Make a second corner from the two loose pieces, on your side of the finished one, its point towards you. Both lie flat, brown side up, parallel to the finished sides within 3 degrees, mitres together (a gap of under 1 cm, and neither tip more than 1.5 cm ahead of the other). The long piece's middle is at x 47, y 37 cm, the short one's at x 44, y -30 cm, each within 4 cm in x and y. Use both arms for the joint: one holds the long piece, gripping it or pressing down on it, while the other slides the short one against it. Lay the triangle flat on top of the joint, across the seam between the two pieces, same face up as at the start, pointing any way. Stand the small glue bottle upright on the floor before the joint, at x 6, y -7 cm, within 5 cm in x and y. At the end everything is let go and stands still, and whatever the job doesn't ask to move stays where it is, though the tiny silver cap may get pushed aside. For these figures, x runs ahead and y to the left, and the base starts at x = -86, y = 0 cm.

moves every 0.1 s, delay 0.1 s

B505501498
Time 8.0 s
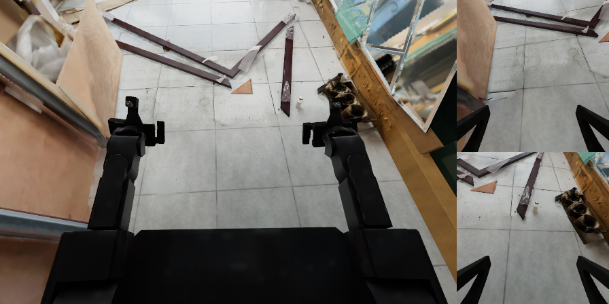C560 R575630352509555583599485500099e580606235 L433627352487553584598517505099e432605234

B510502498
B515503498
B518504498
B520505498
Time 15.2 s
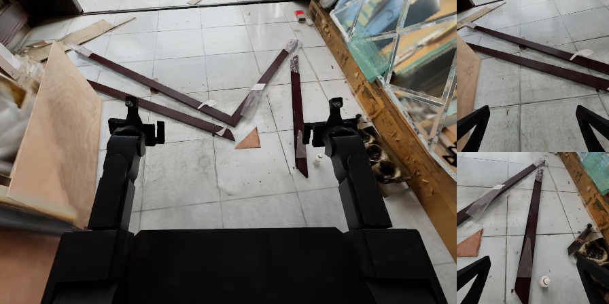C560 R572631351508555583599485500099e578607234 L430629351486553584598517505099e430607233

B520506498
B520506498
B520506498
B520505498
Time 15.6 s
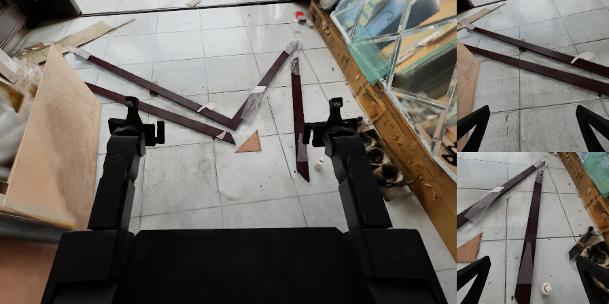C560 R570632348510555583599485499099e575608231 L429630349487553584598517504099e427608232

B520505498
B520505498
B520505498
B520505498
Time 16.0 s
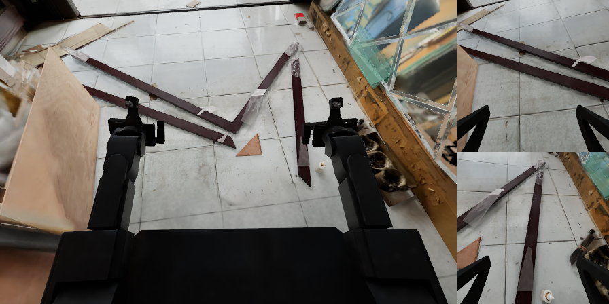C560 R572632354508555583599485500099e579608236 L431629352486553584598517506099e431607234

B520505498
B520505498
B520505498
B520505498
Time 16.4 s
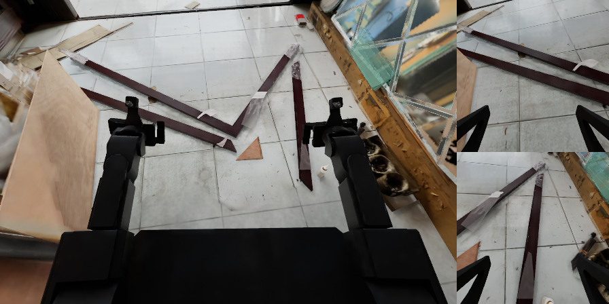C560 R575631350509555583599485499099e580607233 L434628351487553584598517505099e432607233

B520505498
B520505498
B520505498
B520506498
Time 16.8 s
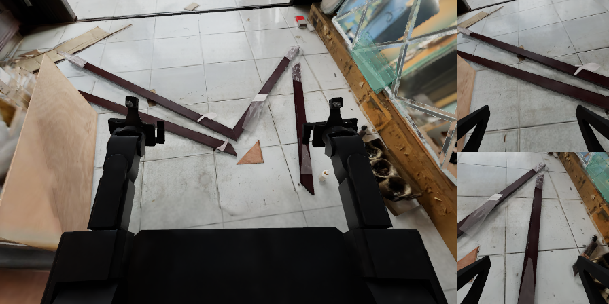C560 R571626355508555583599485500099e577602238 L430624354486553584598517505099e429602236

B520506498
B520506498
B520505498
B520505498
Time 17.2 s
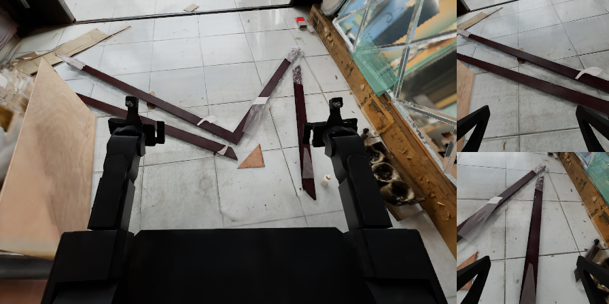C560 R574631351508555583599485500099e580607234 L432628350486553584598517506099e432607232

B520505498
B520505498
B520505498
B520505498
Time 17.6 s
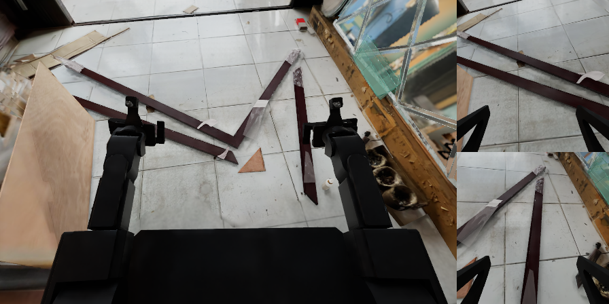C560 R575631351509555583599485499099e580607234 L433628351487553584598517505099e432606233

B520505498
B520505498
B520505498
B520505498
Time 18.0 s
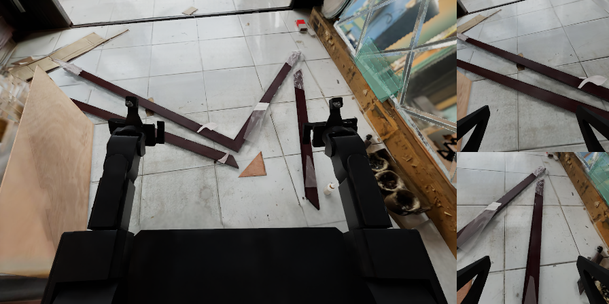C560 R575630353508555583599485500099e581606235 L433627352486553584598517505099e433605234

B520505498
B520506498
B520506498
B520506498
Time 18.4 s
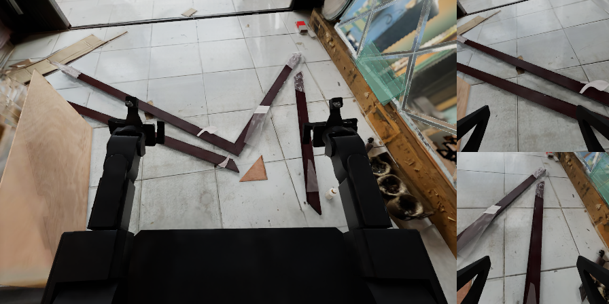C560 R573633350510555583599485498099e577609232 L431631352488553584598517503099e428609234

B520505498
B520505498
B520505498
B519505498
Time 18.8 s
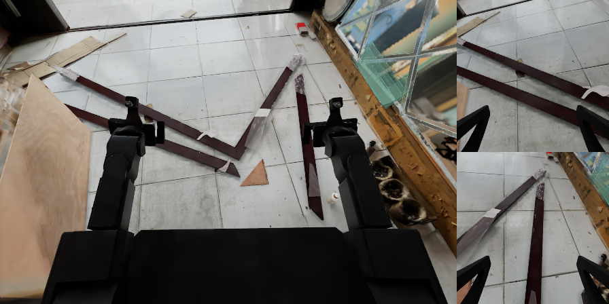C560 R573628354509555583599485500099e578605237 L431626354487553584598517505099e430604236

B519505497
B518507493
B518509489
B517511485
